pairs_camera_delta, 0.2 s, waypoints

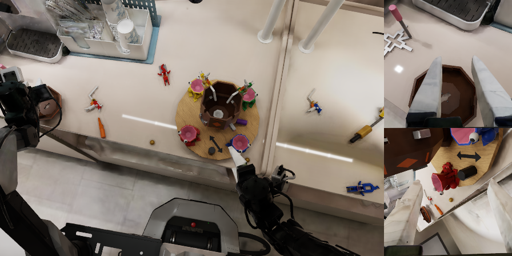R 114 90 822, -28 -58 77, 19 75 63, 70. L -474 -132 882, -29 -61 74, 95 -30 12, 34. Camera 935, 0 -28 -96

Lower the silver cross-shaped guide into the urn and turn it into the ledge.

R: position x=+0 y=+0 z=+0 grip=+1 | L: position x=-68 y=-20 z=+9 rotation rx=+1.5 ry=-2.7 rz=-10.3
